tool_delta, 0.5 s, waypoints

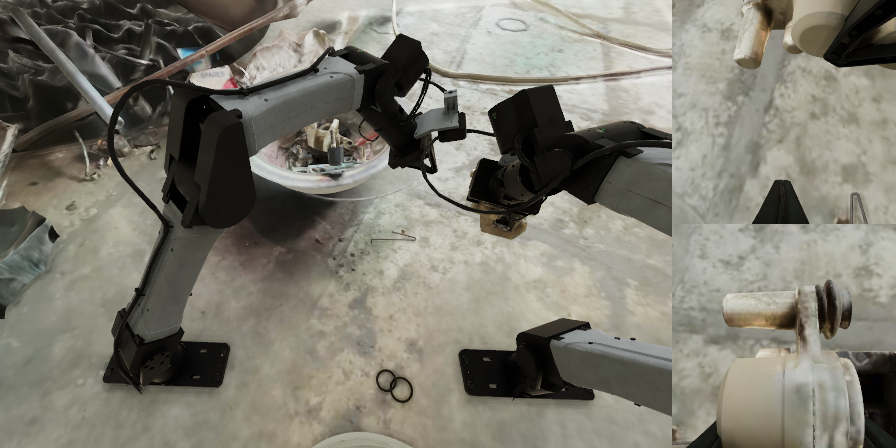R 273 410 347, 16 83 54, 94 4 -34, 47. L 177 402 407, 69 71 -11, -18 2 -98, 0. Camera 550, -1 82 57, 100 2 0

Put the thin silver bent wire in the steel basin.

R500500500500500500455 L488523499501496493514
